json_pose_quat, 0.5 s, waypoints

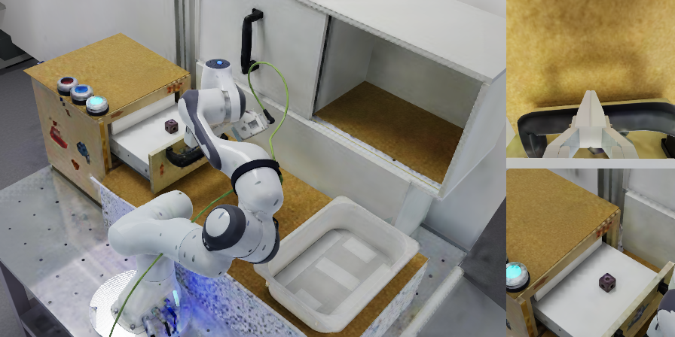R 325 97 146, 1 8 -100, -99 10 -1, 0. Camera -639 -867 1262, 59 48 -65, 67 -74 6
{"arm": {"position": [0.325, 0.097, 0.146], "rotation": [0.031, -0.669, 0.743, 0.024], "gripper": 0.000}}

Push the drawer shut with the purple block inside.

{"arm": {"position": [0.328, 0.197, 0.145], "rotation": [0.030, -0.672, 0.739, 0.030]}}
